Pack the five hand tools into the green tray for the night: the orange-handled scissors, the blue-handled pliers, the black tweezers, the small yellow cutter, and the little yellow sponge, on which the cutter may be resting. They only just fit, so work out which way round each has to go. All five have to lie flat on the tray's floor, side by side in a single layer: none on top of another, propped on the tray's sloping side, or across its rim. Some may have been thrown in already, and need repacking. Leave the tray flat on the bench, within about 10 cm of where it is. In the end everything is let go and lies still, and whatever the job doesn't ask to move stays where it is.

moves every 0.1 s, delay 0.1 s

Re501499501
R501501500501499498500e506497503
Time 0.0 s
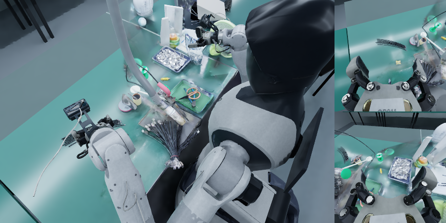C555 R533672491410528533535502594127e623717440 L432659352449558564578499563126e492670256

R502503499502498496500e512493507
R502506499503498494500e518490510
R502508499504497493500e524485512
R503509498505495491500e528480515
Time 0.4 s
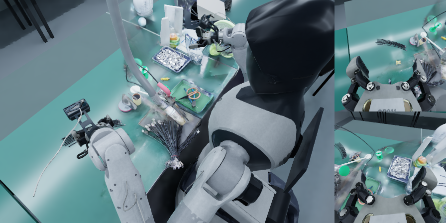C555 R534673490411533531531496595127e629713443 L432659352449558564578499563126e492670256

R504511497505494489500e530475517
R503513496505494487500e531469519
R503515494506493486500e531463520
R503516492506492485500e530457519
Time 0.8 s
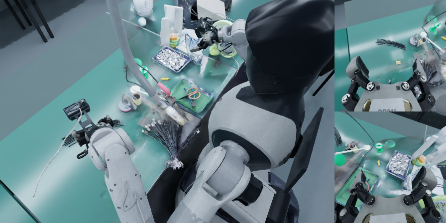C555 R535677488414545525520485597127e641701450 L432659352449558564578499563126e492670256

R503518490505492483500e527451520
R502520489504492482500e522445519
R502521487504491482500e517441518
R503523485503491481500e511438515
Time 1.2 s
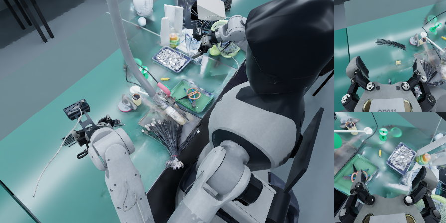C555 R536684482425563518503476597127e650680457 L432659352449558564578499563126e492670256

R503524483503491480500e503435514
R503525482502490480500e495434512
R503525481501490480500e486436509
R503525480501492481500e479437506
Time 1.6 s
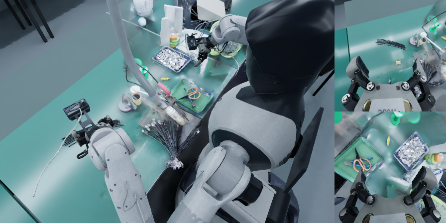C555 R536693474442581509483477596127e648654462 L432659352449558564578499563126e492670256

R503526479501492481500e472439503
R504527478501492481500e466444500
R505527478501493481500e461450497
R506527477500493482500e458456495
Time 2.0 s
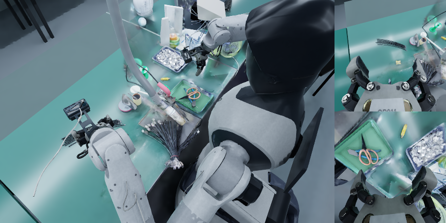C555 R537703464465594504467484593127e636631463 L432659352449558564578499563126e492670256

R505525478500494484500e457462492
R505524479501495485500e456468490
R506523480501495486500e457474489
R506521482500496487500e460480489
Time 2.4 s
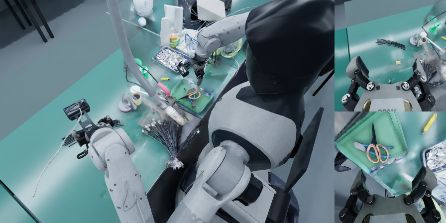C555 R539712455485599501457492590127e620617459 L432659352449558564578499563126e492670256

R505519484500496489500e464485489
R504516486500497491500e469488489
R504513489500498493500e476492491
R503509493501498495500e483495493
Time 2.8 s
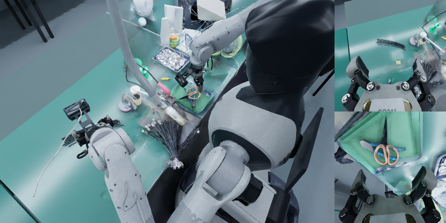C555 R541718448498600500452499588127e607612456 L432659352449558564578499563126e492670256

R502506496500499497500e490497496
R501502498e496499498
hold
hold
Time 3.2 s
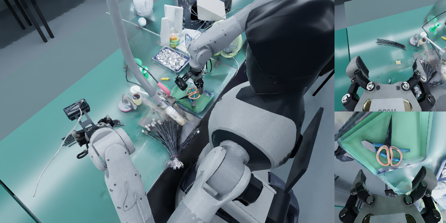C555 R541720447500600500452500588127e604611455 L432659352449558564578499563126e492669255

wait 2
L502503502499501500500e500497499
L506513506496503499500e501489495
L512528510492505497500e502477490
L518544509488507494500e504466487
L523558504484507492500e505457486
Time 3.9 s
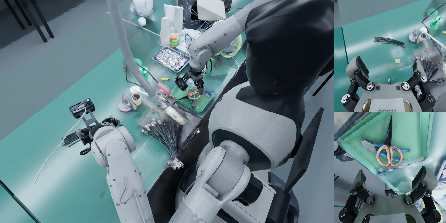C555 R541720447501600500452500588127e604611455 L436668356456565562582501557126e493660252

L527569495482506489500e506449488
L530576482482503486500e509444491
L530578467482500485500e511440496
L529574453481496485500e511440502
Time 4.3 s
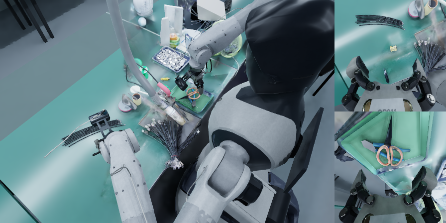C555 R541720447501600500452500588127e604611455 L447696351472584547585499553126e496640249

L528567442482492485500e511443509
L525556437484490487500e511447513
L521543436486488489500e511454515
L517531443488488492500e509463516
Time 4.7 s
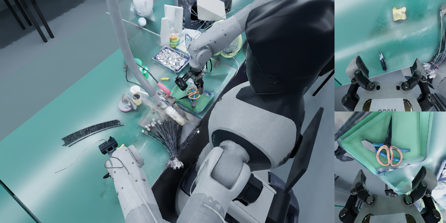C555 R541720447501600500452500588127e604611455 L457718327484596524576497564126e501619252

L512520455490491495500e507472514
L508511471494494497500e504484509
L504504488498497499500e502493504
L502501497
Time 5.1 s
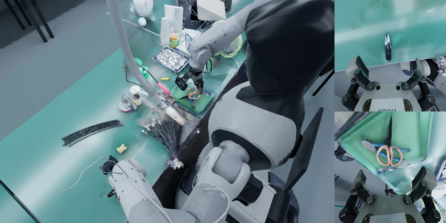C555 R541720447501600500452500588127e604611455 L460724315486598514570499572126e503610256

hold
hold
hold
R500501500500500500460 L499501500500500500460
R500502500500500500460 L499501500500500500460
